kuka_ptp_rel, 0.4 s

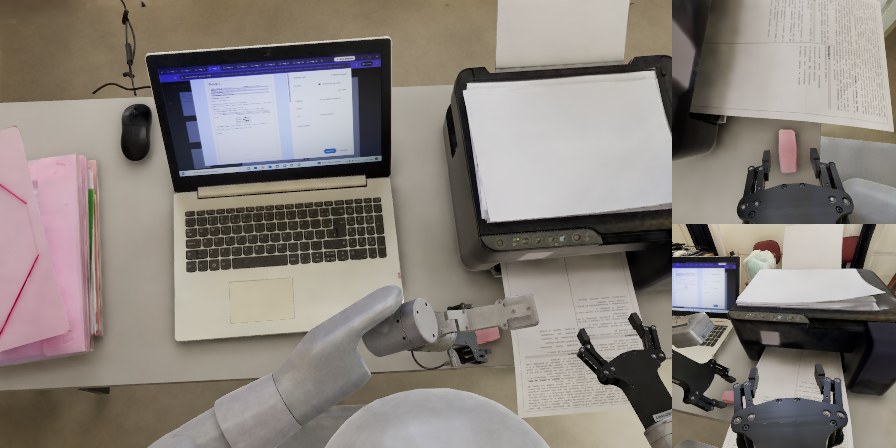R joints -68 9 34 -126 29 -6 35, 246 -325 191, 92 25 -30, 25 -97 -3, 71. L joints -18 6 61 -95 10 57 -37, 271 -170 49, 9 -57 -82, -99 -16 1, 51. Camera 103 60 1147, 31 -1 -95, -3 -100 0

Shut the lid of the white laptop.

L: PTP_REL {A1 -0.20, A2 0.07, A3 0.02, A4 -0.24, A5 0.03, A6 0.12, A7 -0.06}
L: GRIP(47.7)
